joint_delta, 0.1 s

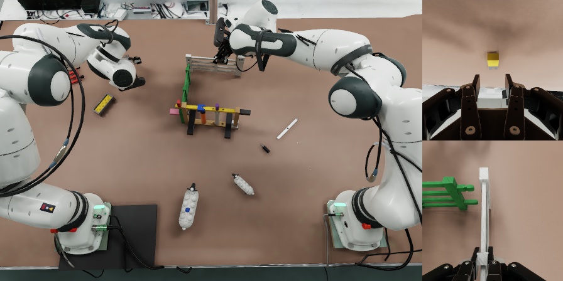R joints 25 53 13 -73 22 143 -68, 649 0 111, 6 51 -86, 99 -11 0, 15. L joints -16 37 5 -110 121 156 35, 697 429 51, 73 24 -64, -31 95 1, 40. Camera -85 30 1055, 34 0 -94, -1 -100 0

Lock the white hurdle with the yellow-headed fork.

R500502501490503510495485 L500500500500499499500500
